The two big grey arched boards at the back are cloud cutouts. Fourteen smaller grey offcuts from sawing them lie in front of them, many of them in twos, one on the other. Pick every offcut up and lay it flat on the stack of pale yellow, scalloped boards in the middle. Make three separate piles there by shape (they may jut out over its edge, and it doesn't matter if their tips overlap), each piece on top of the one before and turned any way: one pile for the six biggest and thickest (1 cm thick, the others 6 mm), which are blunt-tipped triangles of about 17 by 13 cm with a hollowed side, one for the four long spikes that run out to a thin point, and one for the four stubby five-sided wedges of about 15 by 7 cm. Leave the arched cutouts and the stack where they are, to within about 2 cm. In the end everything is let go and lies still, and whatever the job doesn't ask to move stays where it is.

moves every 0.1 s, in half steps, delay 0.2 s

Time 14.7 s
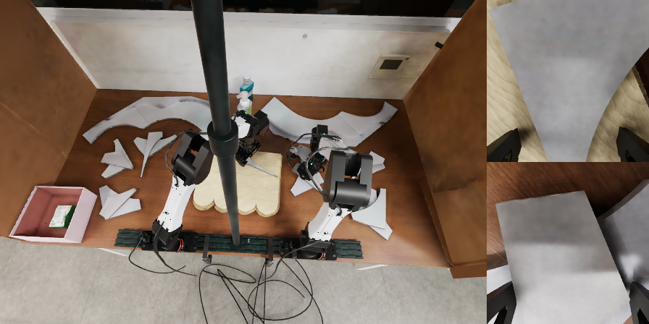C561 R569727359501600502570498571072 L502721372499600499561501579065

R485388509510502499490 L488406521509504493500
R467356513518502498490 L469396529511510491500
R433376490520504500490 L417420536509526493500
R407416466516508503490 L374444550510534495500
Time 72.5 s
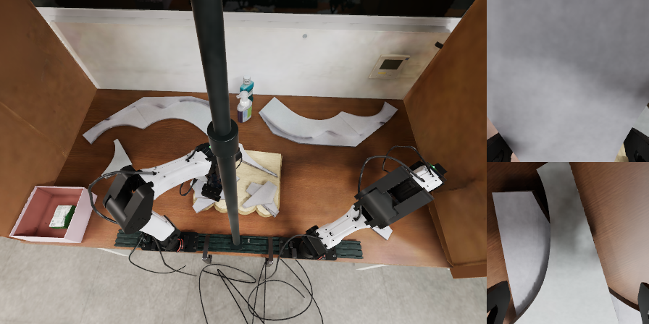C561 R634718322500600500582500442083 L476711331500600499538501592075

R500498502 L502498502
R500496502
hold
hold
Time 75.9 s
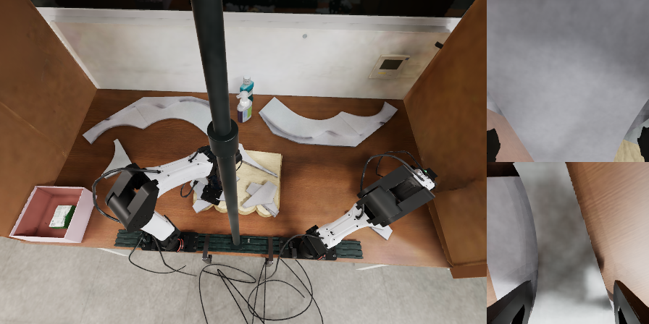C561 R631723321496600497582502443052 L476712332500600499538501593094

R395368556509500487490 L409442583512530495500
R357412561509502491490 L374470594508542499488
R339450563508506495490 L358484595504552502488
R327476558506510499490 L346488595502560504494
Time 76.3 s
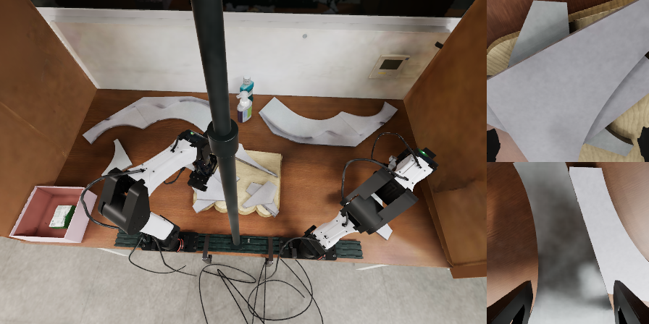C561 R615703329501600500587499450052 L460704345501600502540498592089

R324484556506514499490 L341490589502566504500
R324484548506518499490 L337486583504568504500
R323484542506520499490 L333482580504568504500
R321482541506522501490 L330484574502566504500
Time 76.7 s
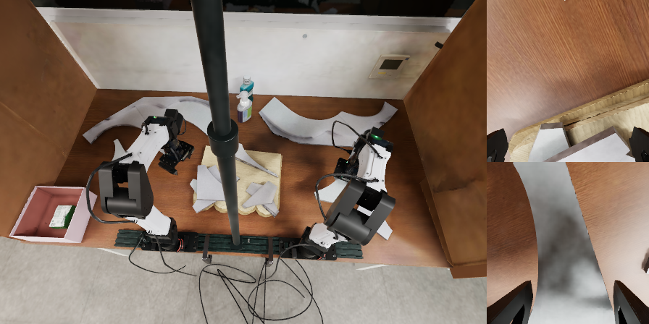C561 R584702340501600500590500457052 L431705359500600501556499583083

R319480543506524503490 L326484570503566506500
R314480533508524503490 L322486571505564508500
R312480531509524505490 L316488575507562509500
R309476518507524507490 L314500577507562511500
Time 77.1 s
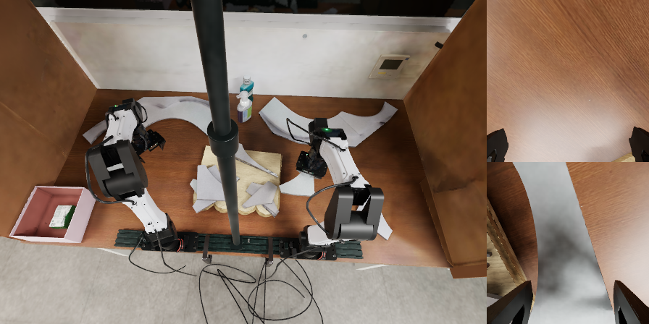C561 R552702346501600500591499460052 L401704371499600501574500567083

R308476512507522507490 L312512578507560511500
R305472502505522508490 L337524567505554512500
R305468496503520508490 L363530561507548509500
R301468496503520512490 L426556527498538498500
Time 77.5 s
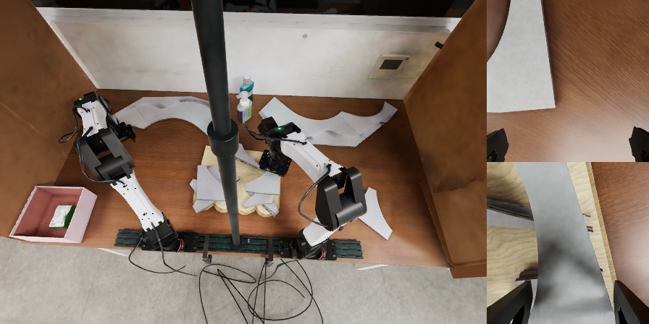C561 R520702347501600501592499460052 L368708383495600504588502548083

R297470499505518514490 L474582500489528489500
R316480505507516515490 L501562494491518489500
R336486509509516515490 L506528501497512494500
R405516499502514504490 L504500504502506498500
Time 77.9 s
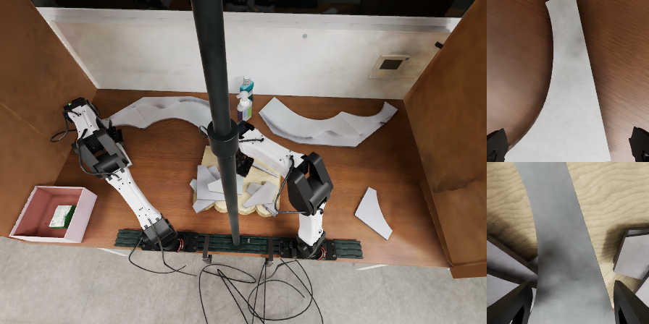C561 R487701346498600502592503460052 L359721384499600499594501535083

R462542483495512492490 L503494506
R493532487495512492490 L503494506
R497510494498510496490 L503494506
R496496498502508500490 L503494506
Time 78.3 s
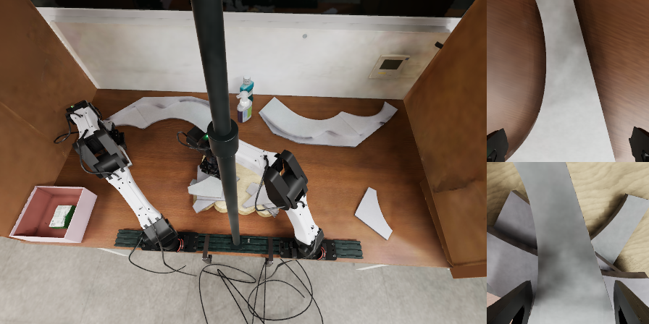C561 R476707345500600499590500457052 L359721384499600498594501533083

R496492498 L502494504
R496492498 L502494504
R496494498 L502496504
R496494500 L502496504
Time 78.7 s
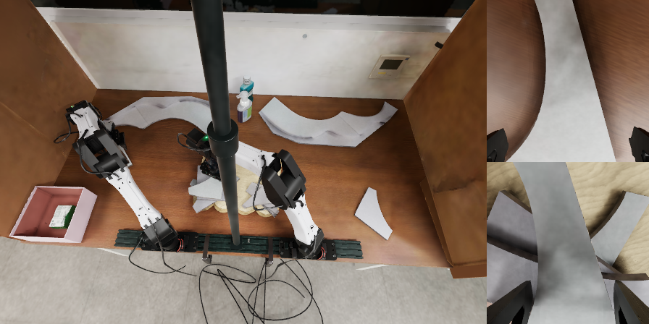C561 R476708345500600499589499455052 L359721384499600498595501533083

R498494502 L502496504
R498494502 L500496504
R498494502 L500496504
R498494502 L500496504
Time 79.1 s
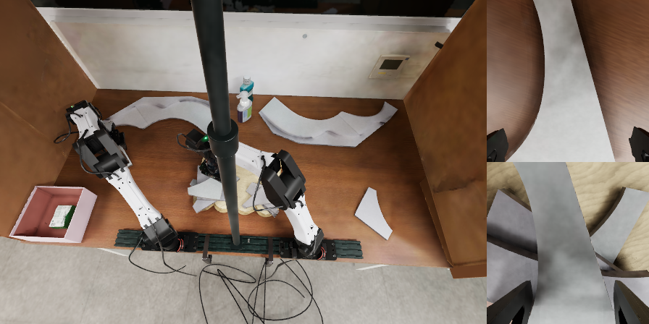C561 R476708344500600499589499454052 L360721384500600499595501533083

R498494502 L498496502
R498494502 L498496502
R496506504 L500514502
R495518507 L500530502
R493526507 L502544500
R498536504 L509550491496502496500
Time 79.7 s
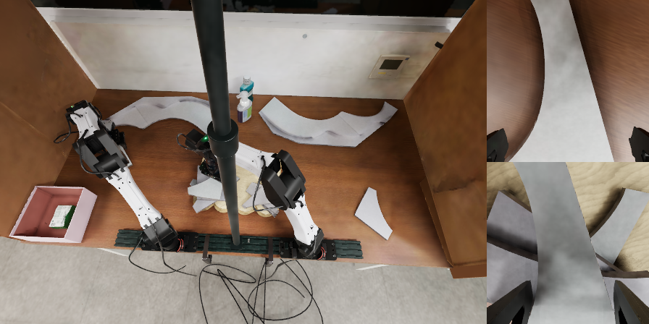C561 R475708345499600501589501454052 L359722385498600501595501533083

R502538500495500494490 L507544493496502496500
R506540497495500492490 L507538491493502495500
R506532497495500494490 L507532493493502495500
R506524497 L507532491494500497500
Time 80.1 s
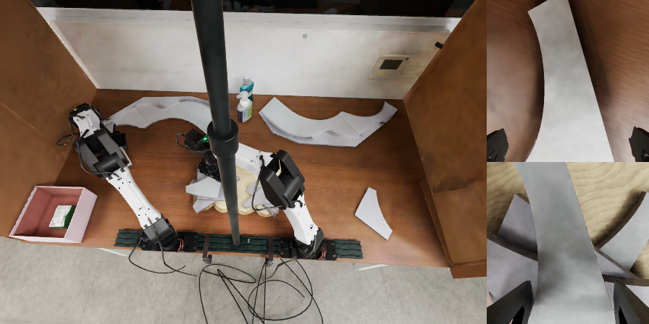C561 R474710346498600502589502454052 L359725386498600502595501532083

R508522495496500496490 L507530491494500497500
R508522495495500494490 L507528491496500496500
R510522495495500494490 L507528491494500497500
R508518495 L509528489493500495500
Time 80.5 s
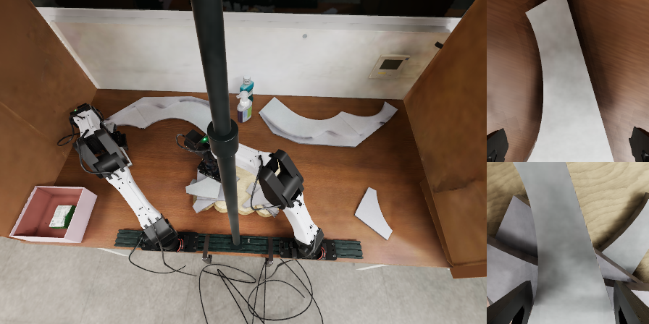C561 R473710346498600502589503454052 L358726386498600502595501532083

R506512497 L507524491494500497500
R502504500 L507522491496500496500
L505514493
L502506498
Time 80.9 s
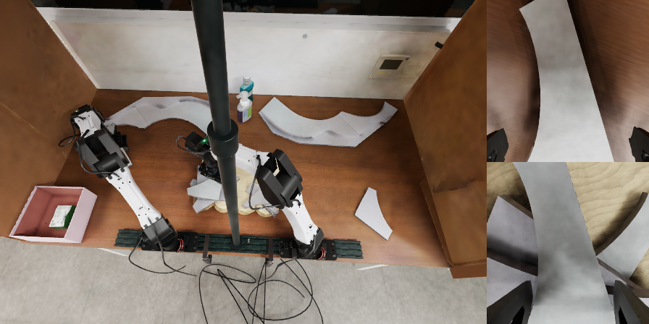C561 R474713346500600500589500454052 L359729385499600500595501532083

hold
hold
hold
R500500500500498500530 L500498500500500500460
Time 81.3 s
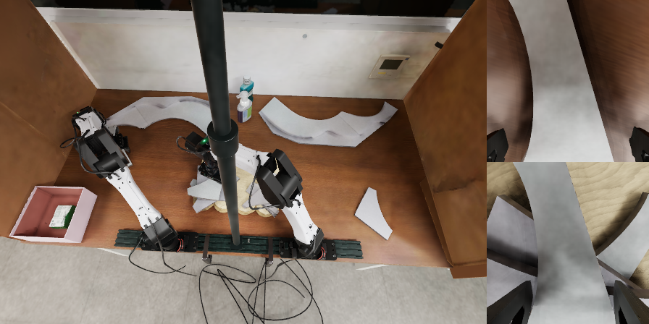C561 R474713346500600500589500454052 L360729385500600500595500532083

R500500500500498500530 L500498502500500500460
R500500500500498500524 L500498502500500500460
L498498500500500500460
R494466505503500506500 L493458507504500504460
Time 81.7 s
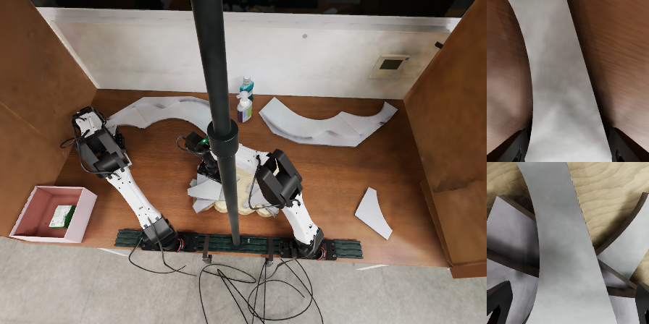C561 R474713346500600500589500454081 L360729385500600500595500532054

R491430509507500509500 L489418513509500507460
R521416512505500508500 L519388512507506507490
R550412518505500508500 L553372509507512505490
R594422517507498507500 L592350494509518505490
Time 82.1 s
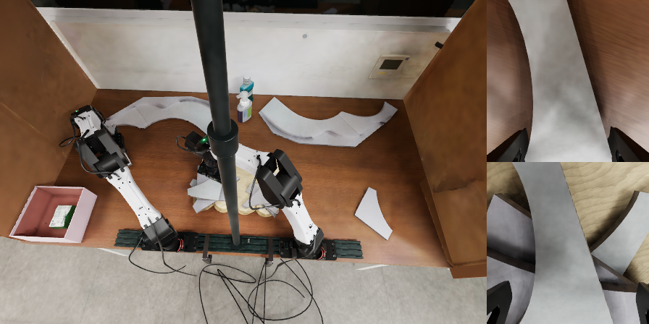C561 R475710345502600499589498454081 L360725384501600498595500532054

R622434519509496509500 L618326491515524509490
R654456512507492507514 L646344476515526509490
R666472513507490505514 L658376469515526509490
R678480510506486503507 L669428460511528505490
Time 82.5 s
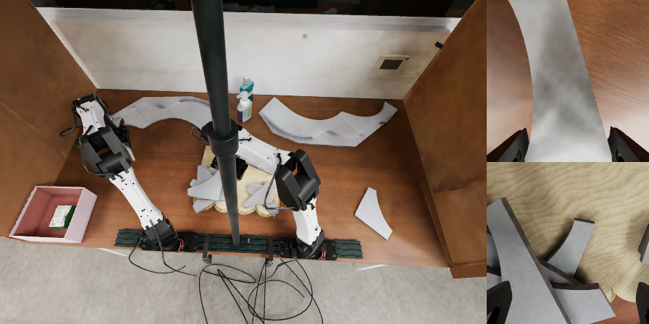C561 R491703347501600499588499452084 L375709381501600497597499523054

R678484510508484503500 L669460458508526503490
R677484508508480503500 L668476450506524501490
R677484504508480501500 L668478448508524501490
R677486498508478499500 L664474447510522501490
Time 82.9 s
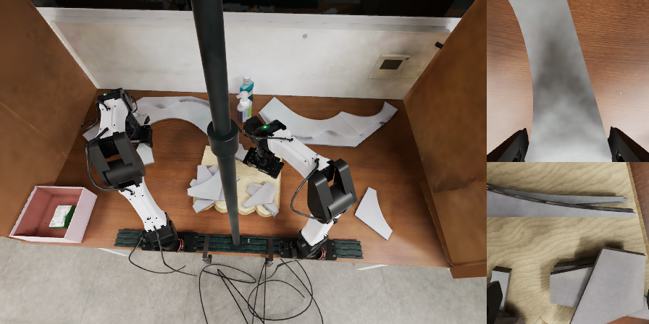C561 R522702348500600499587500451094 L404700374500600499600500503054

R674488492508476499500 L662472445510522501490
R675488484506474497500 L663474439510520501490
R675488478506474495500 L667476434512520501490
R672498466504472498500 L664484425512520499490
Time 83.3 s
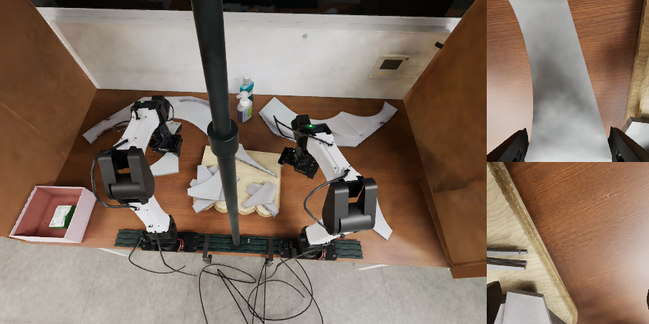C561 R553701348500600500587500451094 L433699365500600499599500483055

R671510456500470500500 L661490419512518497490
R672522450502470500500 L639504421506512497490
R672532448504470500500 L620514427504508498490
R682536447506470495500 L559522460500496498490
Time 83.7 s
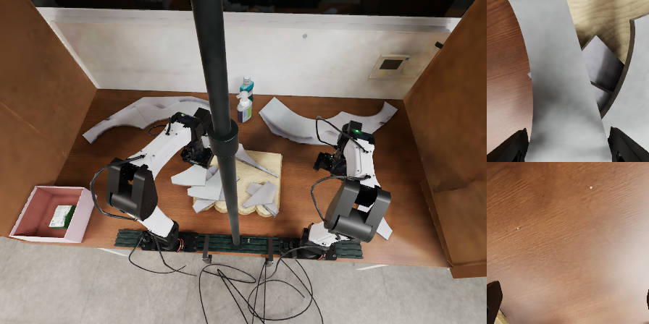C561 R588703341500600500588500453094 L466700351500600501592500461055

R692532450507470491500 L513526489496490500490
R677530456507470489500 L488518503498488502490
R657528459505472488500 L488508505500490502490
R576538479500474498500 L492498503502492500490
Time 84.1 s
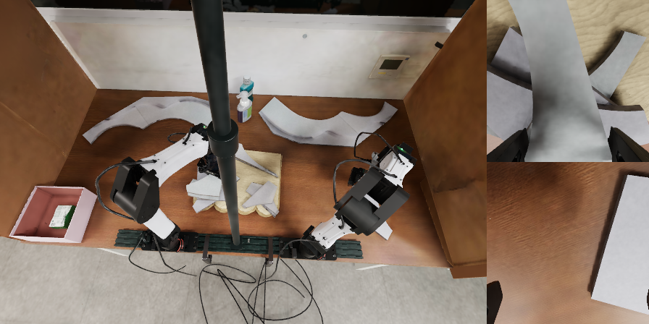C561 R620712330502600502590499457094 L474705346500600500591500459055

R512548499494480505500 L494496505502494500490
R489530511496486504500 L494496505502494500490
R489514509500490502500 L492496505502494500490
R494504505502494502500 L494496505
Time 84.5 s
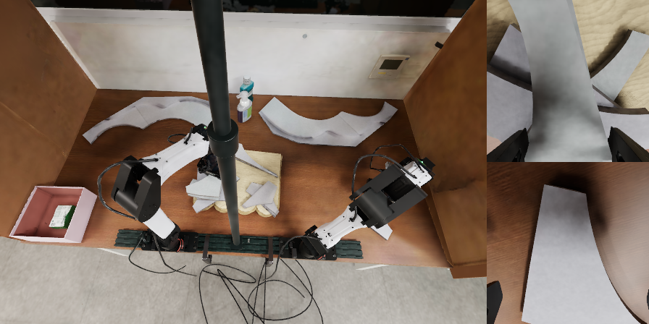C561 R628720327501600499594499465094 L473705346500600499592500460055

R496500504 L496496502
R496500504 L498496500
R496500504 L500496500
R496500504 L500496500
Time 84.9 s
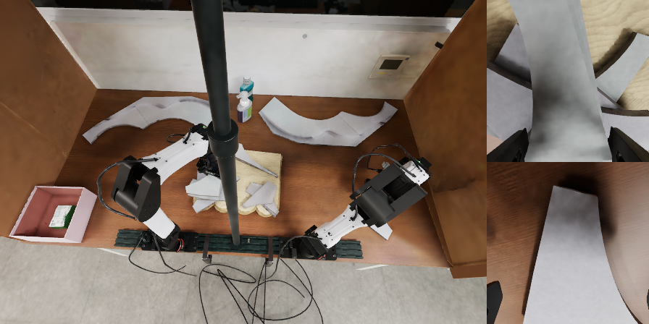C561 R628720327500600499594499466094 L473705346500600499592500462055

R498500504 L500496500
R498498504 L500496500
R498498504 L500496500
R498498504 L500496500
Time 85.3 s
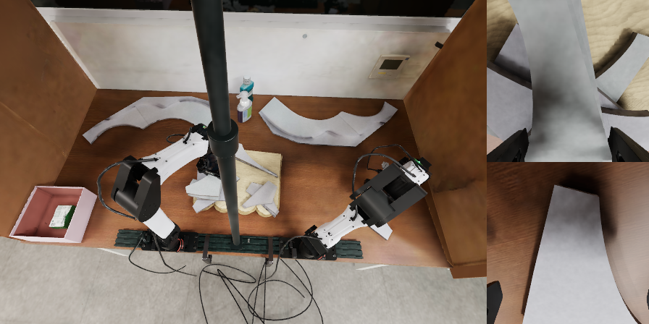C561 R627720327500600499594499467094 L473705346500600499593500462055

R498498504 L500496500
hold
hold
hold
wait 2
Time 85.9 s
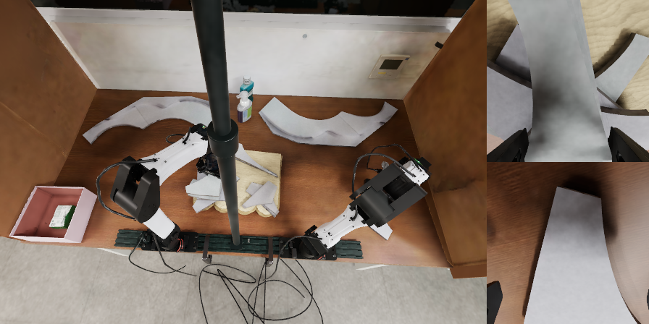C561 R627720327500600500595500467094 L473705346500600500593500462055

R498518500 L500512500
R496534498 L500524498
R492546497 L498530498
R491548495 L498530498
R494540497 L500524502
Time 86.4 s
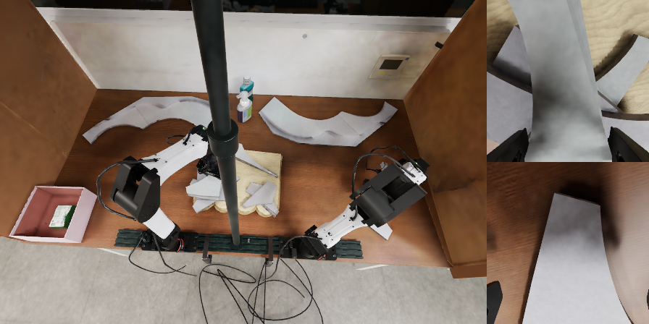C561 R628723328502600501595498467094 L473707346500600500593500462055

R496530496 L502520502
R498518498 L502516502
R498512498 L500514500
R498510496 L500514500
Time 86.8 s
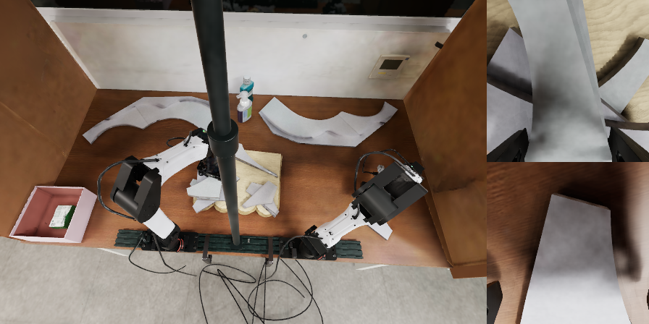C561 R627728328501600501595499468094 L473709346501600501593499462055

R498510498 L500514500
R498510498 L500514500
R498510498 L500514500
R498508498 L500512498
R500504498 L500508498
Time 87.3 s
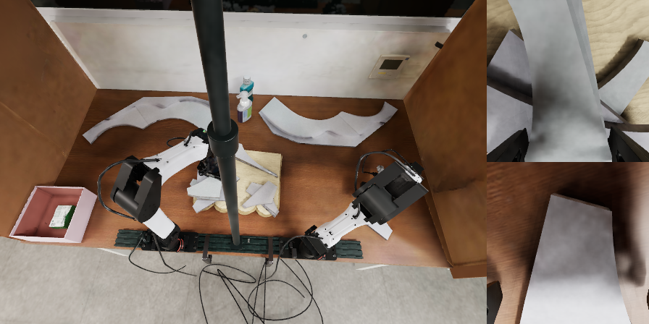C561 R627729328500600500595500468094 L473710346501600501593499462055

hold
hold
hold
hold
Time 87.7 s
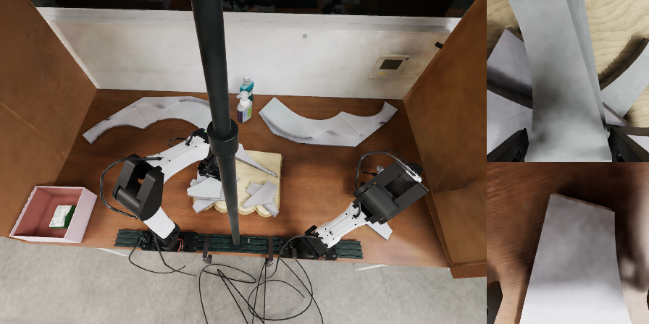C561 R627729328500600500595500468094 L473711346500600500593500462055

R500500498500500500460 L500500500500500500530
R500500498500500500460 L500500500500500500530
R498502500500500500460 L500500500500500500524
R496502498500500502460
R507466505502500496460 L505466506506500497500
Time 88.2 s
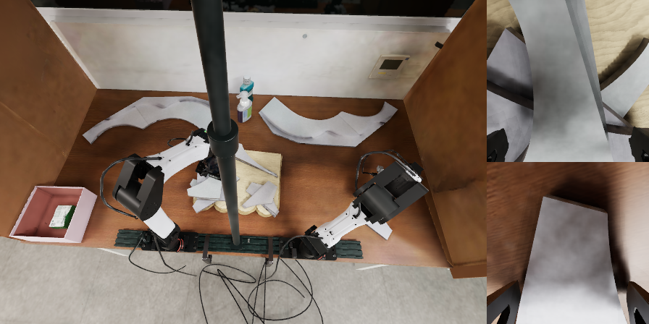C561 R627729328501600500595499468069 L473711346500600500593500462083

R517432510505500491460 L509432511510500495500
R497392516507490491490 L494404521511500493500
R486358527511478485490 L479386530515500491500
R450334543514460481490 L439404538515500493500
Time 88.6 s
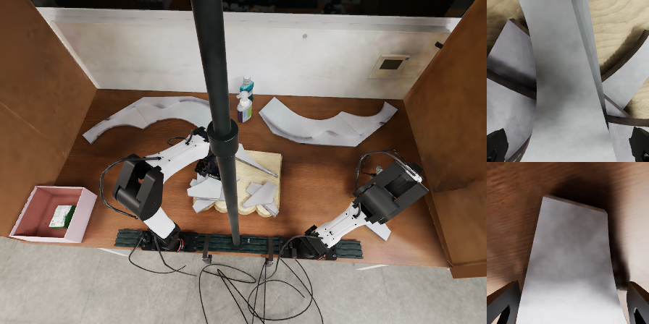C561 R624726326496600497595503468069 L473706346499600499593500463083

R416332552514446481490 L412430542514504495500
R379352555513432485490 L381466533508508499500
R361370559515426485490 L366486524502512502500
R346418550511424489490 L357504521500516502500
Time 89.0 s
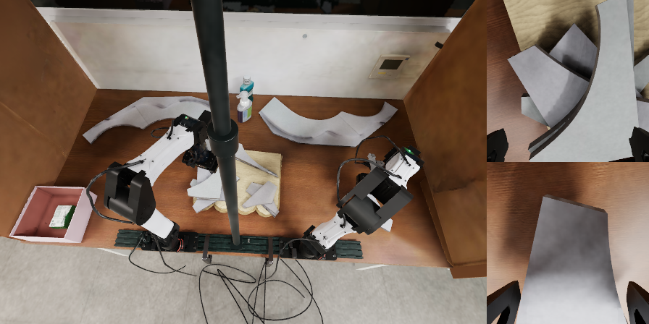C561 R608704331498600498600502494069 L458696352501600502595500469083

R339456541507426493490 L355518519496518502500
R334482527504428496490 L373524514498520502500
R333490517500430498490 L393528514500520502500
R333482521504430498490 L430526504498520502500
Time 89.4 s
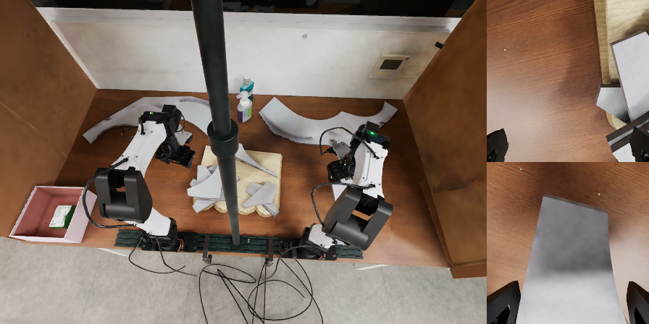C561 R579697340500600501591500541069 L433698356500600501596500471083

R334478525508432497490 L454520500498518500500
R329478518510434499490 L480512498498516500500
R327478514510436499490 L490506497498512500500
R324474504510434503490 L498502498498508500500
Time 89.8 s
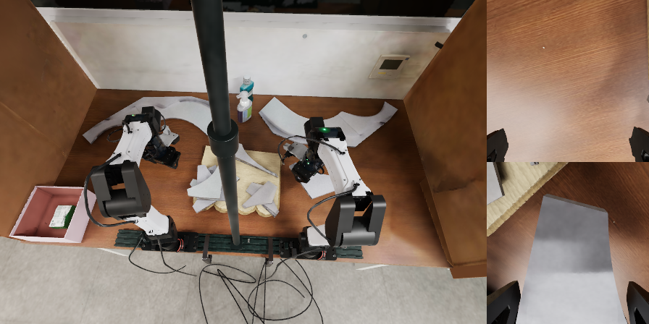C561 R548697342500600499563501578069 L424702357500600501594500466083

R321474498511432505490
R320474488509432505490
R320474482509430505490
R323470476507428505490
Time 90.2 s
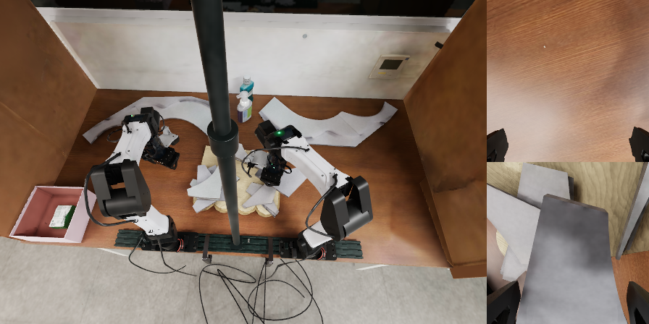C561 R518697339500600498525502597069 L424702357500600500593500464083

R325464472507424505490
R321464474507420507490
R315468479509416509490
R329478492513424513490
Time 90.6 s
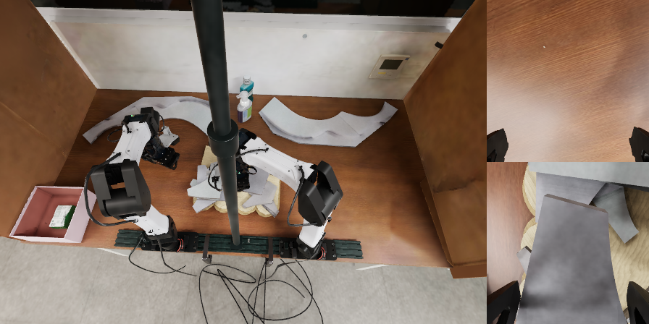C561 R488696334500600498483502598069 L424702357500600500593500462083

R341484501516432517490
R409514498509458505490
R465542491501478492490
R495532494501492490490
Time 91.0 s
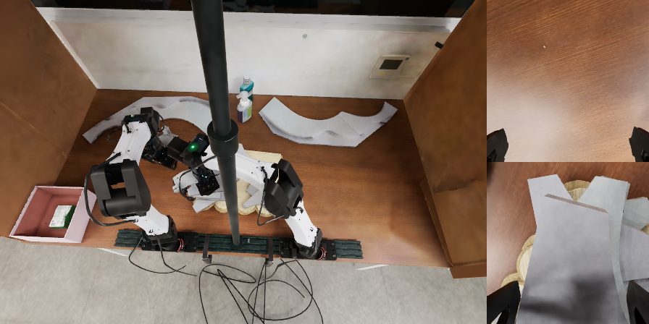C561 R462698331496600500449498586069 L424702357500600500593500462083

R500512502504496496490
R500496504
R499490506
R497488506506498501490
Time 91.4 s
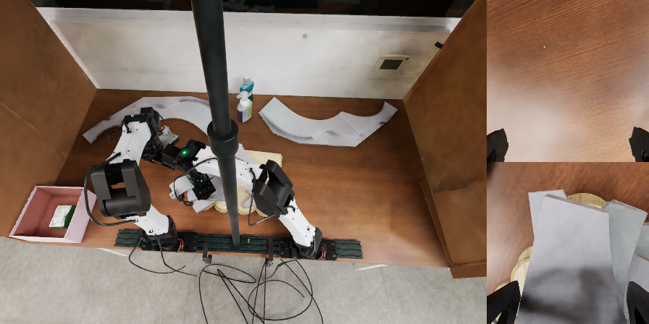C561 R462703330501600498447502585069 L424702357500600500593500462083

R497488506506498501490
R497488506
R496488504
R496488504
R496488504
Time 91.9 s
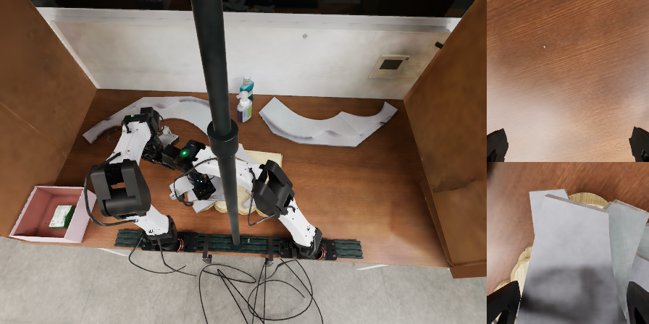C561 R463703330502600498446502584069 L424702357500600500593500462083

R496488504
R494488503
R496490502
R498494500
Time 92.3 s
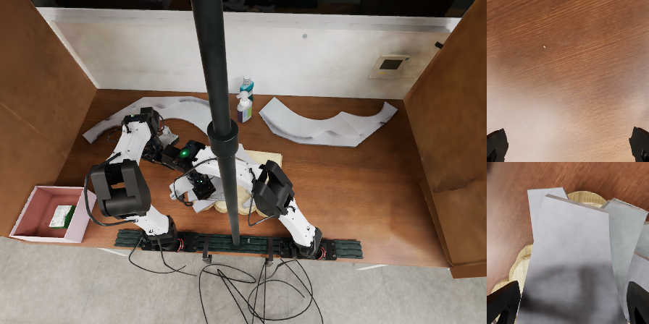C561 R462703330502600499446501584069 L424702357500600500593500462083

R500496500
R500496500
R500496500
R500496500
R500496500
R500496500
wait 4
R494510501
R490522501
R486532501
R488540499
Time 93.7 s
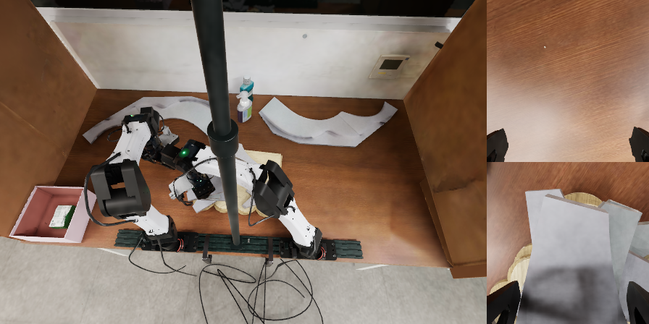C561 R461702331500600500446500584069 L424702357500600500593500462083

R496544498
R500548498495500492490
R504548496495502490490
R506548495493502491490
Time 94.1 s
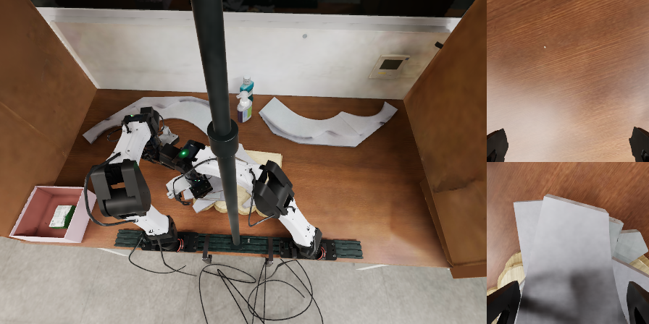C561 R459702331496600502446496584069 L424702357500600500593500462083

R508548495493502491490
R508548495495500490490
R510548495495502488490
R512548495493502489490
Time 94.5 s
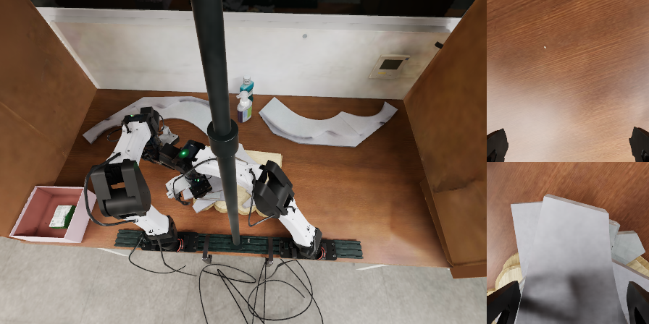C561 R458702332495600503446495584069 L424702357500600500593500462083

R510542495495502488490
R508530495495502492490
R504514498
hold
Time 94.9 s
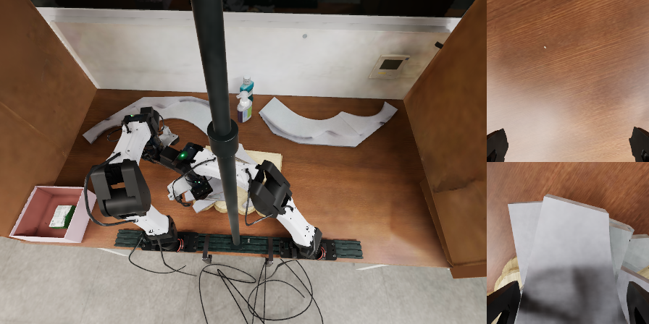C561 R459708331500600500445500584069 L424702357500600500593500462083

hold
hold
hold
R498500500500500500527
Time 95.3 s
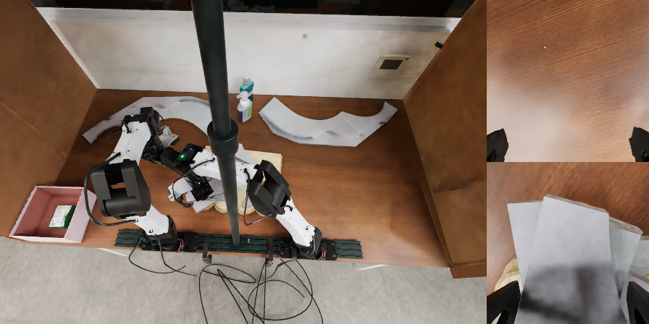C561 R460708331500600500446500584069 L424702357500600500593500462083

R498500500500500500527
R498500500500500500522
hold
R494468503502500502500
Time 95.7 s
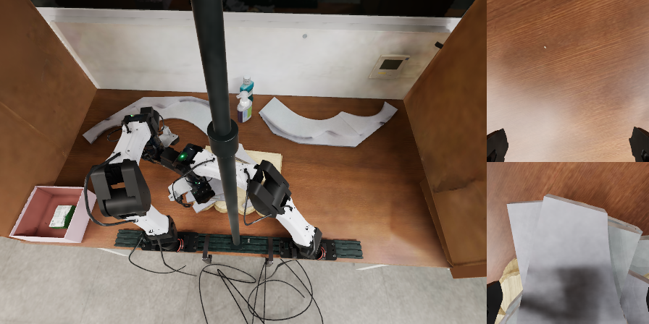C561 R460708331500600500446500584094 L424702357500600500593500462083

R490438505503500506500
R514394519505508510500
R539366533507518513500
R584394534505534510500
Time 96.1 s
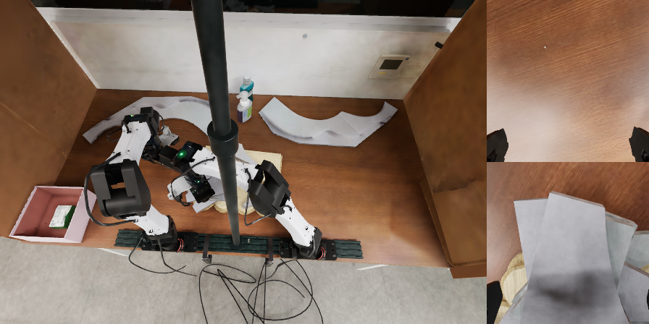C561 R460702331501600500446501584094 L424702357500600500593500462083

R614416542507548511500
R652446536505558508500
R664474535503564506500
R670484533502568504500
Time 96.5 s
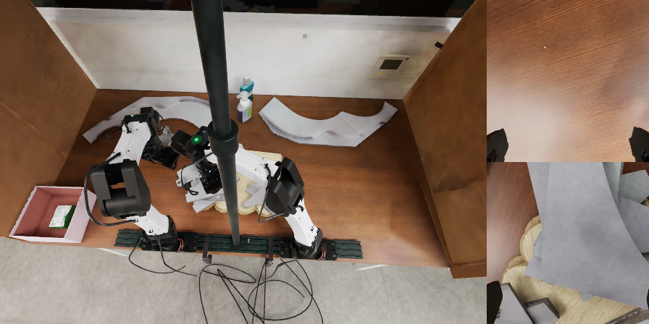C561 R477691336500600500465500594094 L424702357500600500593500462083

R670486531504568504500
R667484527504568504500
R669486525504566504500
R671494520506564503500
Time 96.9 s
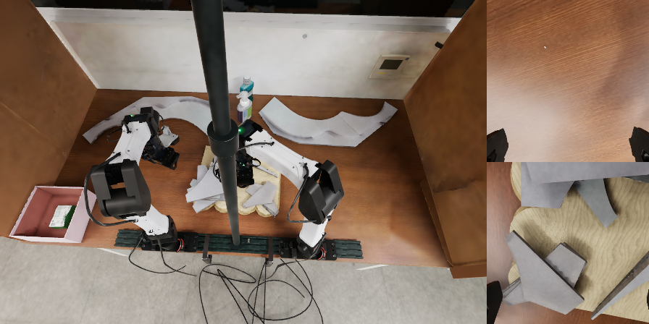C561 R502691341500600500497500600094 L424702357500600500593500462083

R670500514506562501500
R647510507506552499500
R627516502506544499500
R580524497502528498500
